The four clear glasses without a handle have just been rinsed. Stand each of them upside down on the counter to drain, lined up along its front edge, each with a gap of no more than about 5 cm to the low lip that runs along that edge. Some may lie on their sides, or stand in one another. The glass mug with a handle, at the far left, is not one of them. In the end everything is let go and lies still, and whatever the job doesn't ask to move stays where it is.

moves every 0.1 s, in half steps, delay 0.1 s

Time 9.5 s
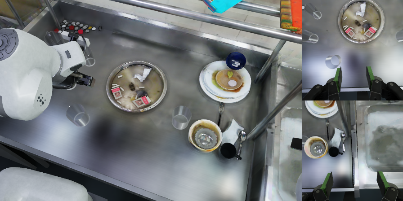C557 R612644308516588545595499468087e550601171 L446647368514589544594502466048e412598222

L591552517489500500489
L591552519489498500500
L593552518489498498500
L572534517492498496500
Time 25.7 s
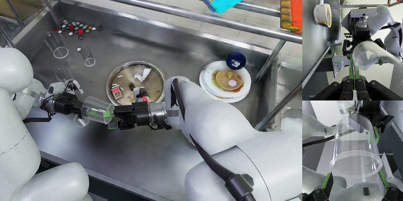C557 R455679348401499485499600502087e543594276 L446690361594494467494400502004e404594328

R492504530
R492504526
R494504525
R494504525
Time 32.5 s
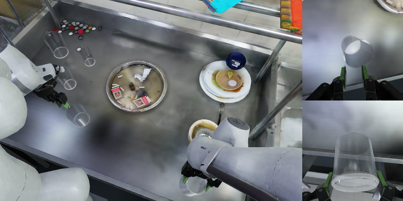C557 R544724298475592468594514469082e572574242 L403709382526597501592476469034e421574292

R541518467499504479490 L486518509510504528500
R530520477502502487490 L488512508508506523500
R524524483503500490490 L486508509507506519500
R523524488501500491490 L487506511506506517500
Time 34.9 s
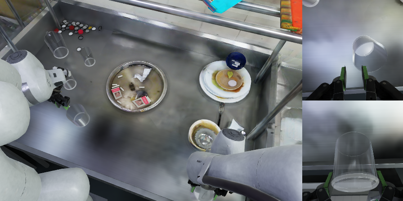C557 R553735293487594467594502467082e567575249 L400712383508599508594495467034e423574291

R499500498500500500506 L506558511
R499500498500500500505 L507580514
L507586514
L508582512
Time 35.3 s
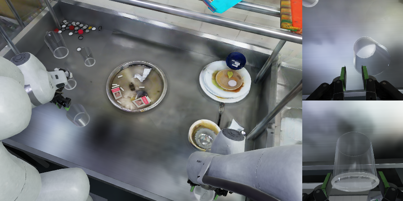C557 R553735293487594467594502467087e567575249 L400717384507599508594496467034e422575295

L508568512
L506556513
L506538513
L506526513
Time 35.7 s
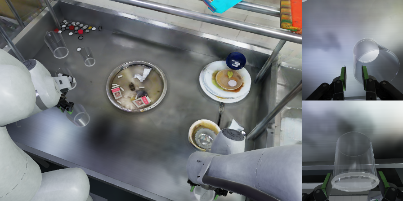C557 R553735293487594467594502467087e567575249 L401725384507600507594496467034e421577303

L506520511501502497466
L505516509501502497466
R499482496 L505516509501502497469
R498464494 L505516507501502497486
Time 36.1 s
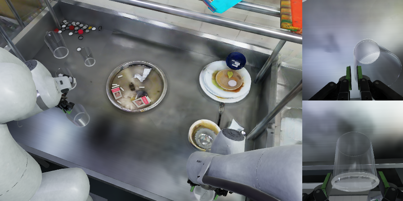C557 R553735293487594467594502467087e568575249 L401726385507599507594496467009e420577305

R497442492 L504516505
R499422490 L504516505
R495404493 L504516505
R492394494 L503516503
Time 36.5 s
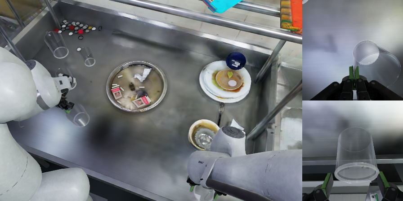C557 R552730292487593466595502468087e571574243 L401726385508599508594495466004e420577305

R474406505506500513500 L503494501
R457422515510500522500 L501474497
R442442527512498530500 L504444492
R428456529511498537500 L506418487
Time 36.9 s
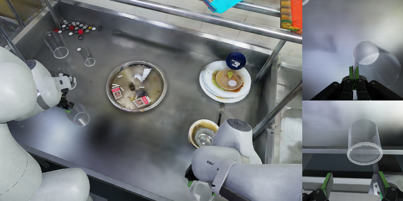C557 R547717295480593469594510468087e577573231 L401726386508599508594495466004e421577304

R430466529507496533500 L508402480
R428468536509496533500 L514404474495498491497
R423468542510496535500 L519414468492498484497
R432472541509496531500 L519432468491498480497
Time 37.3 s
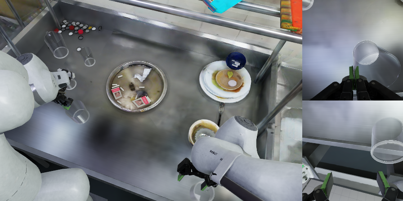C557 R535712299463589474591529470087e579573230 L403718385510599507594493466004e422575298

R430476543509496531500 L526446472491500474497
R429478546509496533500 L531454474489502468497
R435484544508496529500 L532458476489502468497
R434486546506496530500 L534458477487502464497
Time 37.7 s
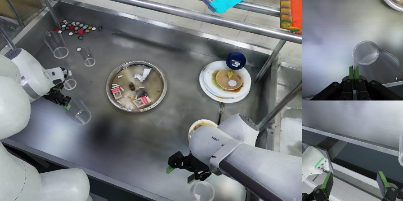C557 R523706304446582479584548473087e579573232 L406713382523597501592479467004e422574294

R430484548506496530500 L539460478485502463497
R435486544505496528500 L537466479486502465497
R431484545506494530500 L536470481486502465497
R427484547507494532500 L536474481485504463497
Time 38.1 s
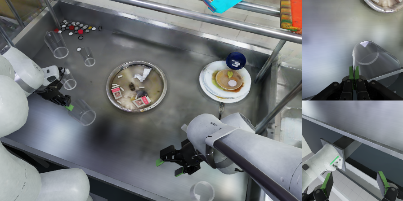C557 R512702310433572482574563477087e576573237 L412709378539592495587461468004e421574294

R434486546506494530500 L532476482486504465497
R434486548506496530500 L532476482485502463497
R430486550507496532500 L534474482484502461497
R435488546508496529500 L531474481485502463497
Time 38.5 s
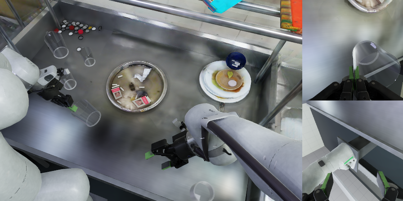C557 R500698315421559484561577481087e570574243 L418707376554583488578445470004e419575299

R432490549508494529500 L529472479485502463497
R429488550509494531500 L531470479484502461497
R434490546507494527500 L529470479485502463497
R430492548507494527500 L528468477484502461497
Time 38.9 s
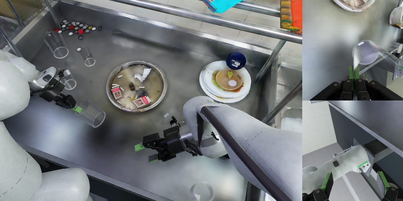C557 R489693321412545486546587486087e563576250 L423706373567572482567431473004e417577304

R425492547508496529500 L530468477484502459497
R428492544507496527500 L528468477484500461497
R428494544508494529500 L528468477484500459497
R425492545509494531500 L530466477482500460497
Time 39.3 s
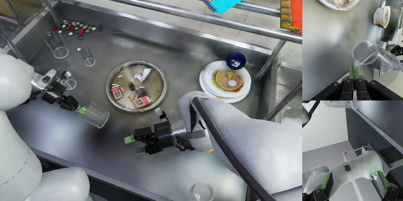C557 R478689327405530487531595491087e556580257 L429704370578558477554419478004e415580310

R433494545508494529500e456544568 L526464478484502461497
R432494547508494529500e459548571 L528462477484502459497
R434492548509496531500 L531462479483502457497
R444490545508496529500 L527462480484502461497
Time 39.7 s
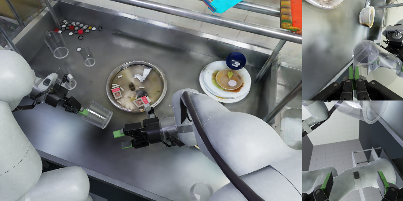C557 R466686332402514486515599496087e549585265 L434702368586542472539409484004e412584317

R452496538506496523500 L530462477483502457497
R460500531504496518500 L532460476482502455497
R471504525503496514500 L529460479484502459497
R483506519501496508500 L523462481485502463497
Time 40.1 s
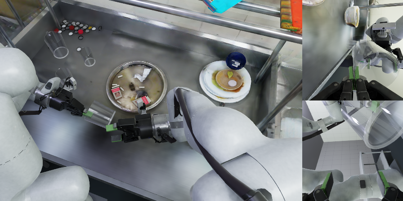C557 R458683337401502486502600500087e545590271 L439700365592524469522403491004e410588323

R494508513 L520462485486502467497
R501508510 L516460486488500470497
R503508508 L514460485488500472497
R504508505 L510460486490500476497
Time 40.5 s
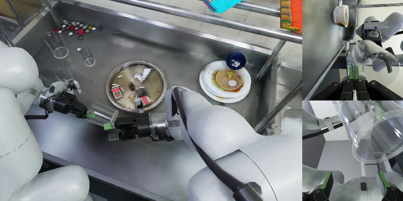C557 R457683338401499485499600501087e544592273 L443700363594510468509401496004e408593329

R503508503 L508460487491502475497
R503508503 L508460487491502475497
R501508502 L507462489491500475497
R500506500 L503464490492500482497
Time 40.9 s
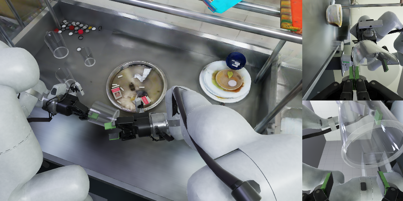C557 R457683338401499485499600500087e544592274 L446698362594502467502400499004e407595331

L497466492493500486497
L495464493495500487497
L494462494496500489497
L494464494496500489497
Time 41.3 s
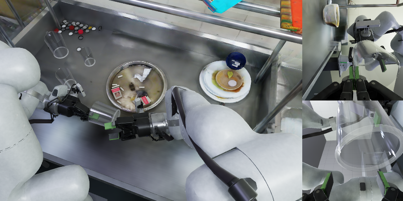C557 R457684339401499485499600500087e543593275 L446698361594498467498400501004e406597332

R501498497 L494470494497500492497
R503498497 L496480495
R503498497 L499490496
R503498497 L502494495
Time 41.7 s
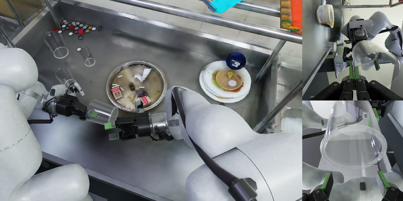C557 R457684339401499485499600500087e543593275 L445695361594494468494400502004e405597332

R503498497 L503496497
L501498496
L501498496
L499498496
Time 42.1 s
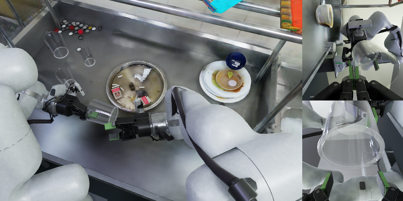C557 R457684338401499484499600500087e544593275 L446694361594493467493400502004e405597332

L499498496
L499498496
L501498496
L501500496
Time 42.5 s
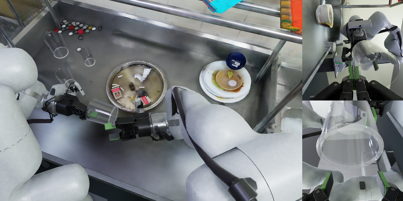C557 R457684338401499484499600500087e544593275 L446694361594493467494400502004e405596332

L500502494
L501502496
L501502496
L501502497
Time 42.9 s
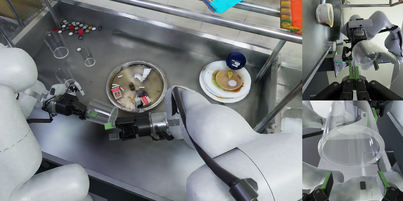C557 R457684338401499484499600500087e544593275 L446694361594494467494400502004e405596331

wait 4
R506502513
R511502526
R509502544
R504500554
R497504546
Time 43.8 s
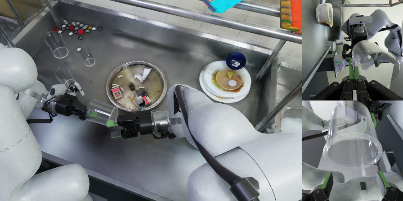C557 R459683341401499485499600500087e544593275 L446694361594494467494400502004e405596331

R492512543
R486518539
R486520539
R487518534
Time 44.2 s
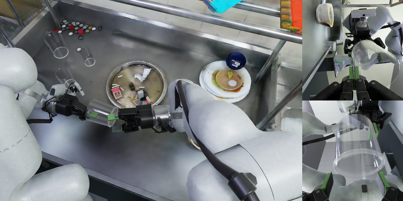C557 R459682347401500486500600500087e545594277 L446694361594494467494400502004e405596331

R488518532
R488516532
R488514532
R488512532
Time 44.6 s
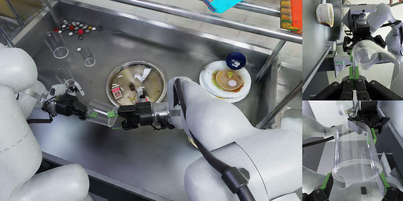C557 R458682350401500486500600500087e544596278 L446694361594494467494400502004e405596331

R488512527
R491510522
R491510518
R492510513
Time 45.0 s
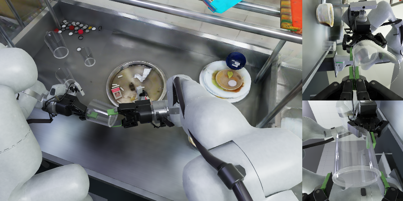C557 R458683352401500485500600500087e543597280 L446694361594494467495400502004e405596331

R492510513
R492510513
R491510512
R493510509
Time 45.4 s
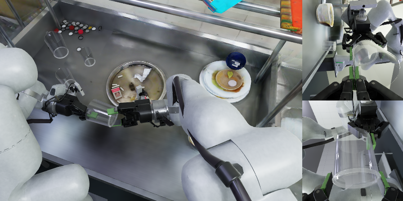C557 R458683353401500485500600500087e543598280 L446694361594494467495400502004e405596331

R496506506
hold
hold
hold
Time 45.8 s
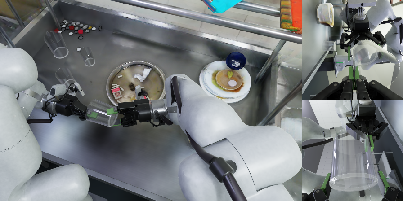C557 R457684354401499483499600500087e542600282 L446694361594494467495400502004e405596331

hold
hold
hold
hold
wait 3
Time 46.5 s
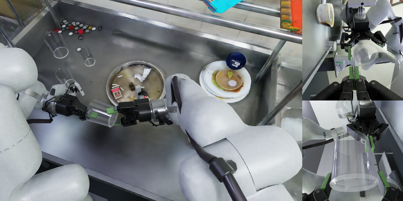C557 R457684354401499484499600500087e542600282 L446694361594494467495400502004e405596331

hold
R501500496500502500460
R501500496499502498460
R501500496499500498460
R501502496499500498460
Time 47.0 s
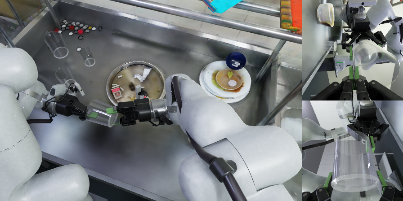C557 R457684354401498484498600500082e542600282 L446694361594495467495400502004e405596331

R501502496499500498460
R501502496499500498460
R501502496
R501502496
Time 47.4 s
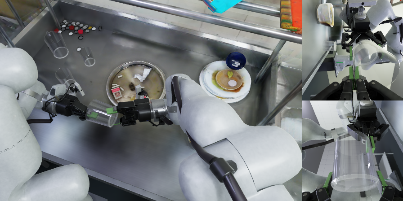C557 R457684354401499484499600500082e542600282 L446694361594494467495400502004e405596331

R501502496
R499504496
R499504496 L498500501500500500531
R499504498 L499500503500500500531
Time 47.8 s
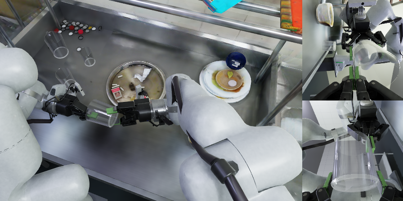C557 R457683354401499485499600500082e542599281 L446694360594494467494400502004e405596331

R516506492 L477500508500500500530
R531498487 L457504517501498502516
R545496482501498497490 L433506532503498508500
R555498476502498493490 L413508543505500513500
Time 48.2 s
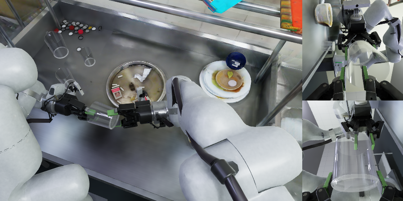C557 R458686353401500485501600498082e542599281 L444693361594494467494400501034e405596331

R550500478502498493490 L422508538502500512500
R553502469499500484490 L426516549504502524500
R554508460496498472490 L436522558506502536500
R541500465497498478490 L453524548506502534500
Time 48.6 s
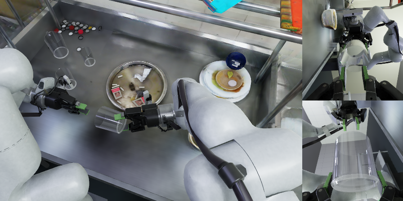C557 R466690350401508486509600496082e544596279 L434691368595501469500400497034e403596330

R543498460495500472490 L452526557508502542500
R549504453493500468490 L448526563512502547500
R540500463493498475490 L458526549508502542500
R545500459493498473490 L454522556511500545500
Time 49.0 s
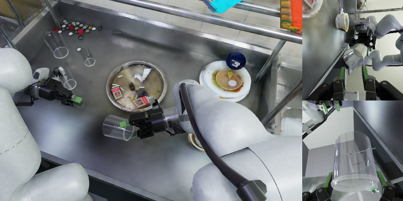C557 R473695344404525486526596492082e547590273 L428692376594517470515402491034e403594328

R550506455491500469490 L448526563513500549500
R539502467493500475490 L456526549508500542500
R544502461493500473490 L450522558509500545500
R549504458491498469490 L445524566511498549500
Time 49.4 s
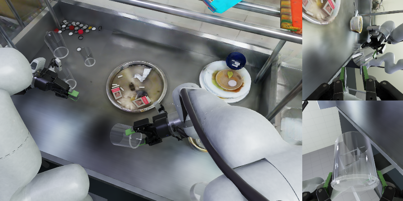C557 R480700338409540485542590486082e550585267 L422692384589535473532407484034e406591325

R539498467493498475490 L453524554508498542500
R541500465493500473490 L449522560511498543500
R548506460493500468490 L443522567512498547500
R538500470493498475490 L451524555509498539500
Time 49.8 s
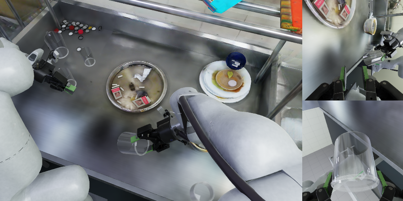C557 R487705332418554483556581482082e552582261 L416693392582553477548415478034e408589324

R541502465493500473490 L448520563511498543540
R546506461491500469490 L441520569513496549540
R536500470494500477490 L450520558508496542540
R539502467493500473490 L448514563511496543538
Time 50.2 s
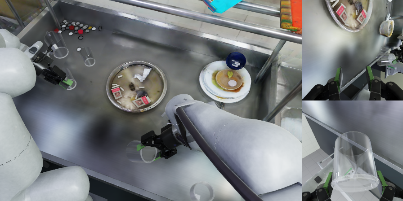C557 R494710325428567481570568477082e555579257 L410694401571568482563427473057e410587322

R546506463491500469490 L442516571512496547524
R537500472493500475490 L449516560509496539511
R540502469493500473490 L447514565513496542500
R546508463491500469490 L440514572514496546500
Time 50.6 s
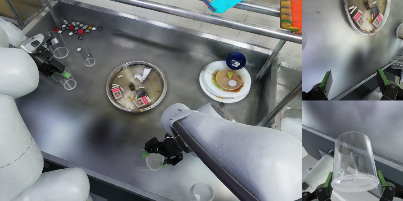C557 R501714319440577478580554473082e557578253 L404695409558580487575441469088e413586322

R536502475493500475490 L449512560511496538500
R540506469493500473490 L447510567512496540500
R545510465491500467490 L441510574514494546500
R536504475493500475490 L450510562511494538500
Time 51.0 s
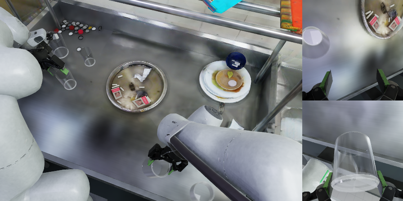C557 R508719313454585474588538471082e559577251 L397695417543590494584458466088e415586322

R540508469495500472490 L454512563514496540500
R547514465493500467490 L451516566514496542500
R536506475493500475490 L459516552512496534500
R536512475493500473490 L468530543512496534500
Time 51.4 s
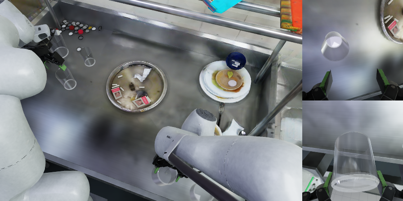C557 R516723307469590470593521469082e559576250 L391696425526596501590475465088e417586322

R534514477492500471490 L471542538512496534500
R530512483493500475490 L476542529511496530500
R522520490495500480490 L484542522509496526500
R516526499497498486490 L486538520508496523500
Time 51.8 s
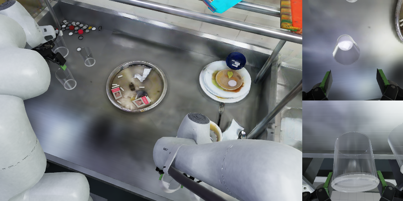C557 R521726302481592467594507467082e559576250 L388699429514599506593489465088e419586323

R517530505499498490490 L487534517507496521500
R515530507499498490490 L486528515506498517500
R510528511497498492490 L488522515503498514500
R505524513 L488516515501498510500
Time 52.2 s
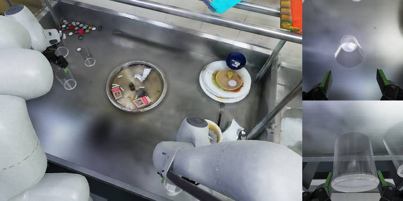C557 R523730300484593466594503466082e557577251 L388702430508599508594496465088e420586323

R499524515 L489512517503498509500
R495522517 L489512517503498509500
R491522518e478514529 L489512517503498509500
R490520520 L491512516503498509500
